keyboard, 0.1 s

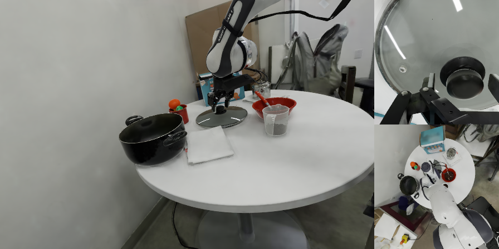R 94 299 811, -14 96 25, -87 0 -49, 71. Camera 345, -9 39 92, 98 22 0

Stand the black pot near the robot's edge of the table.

> x1
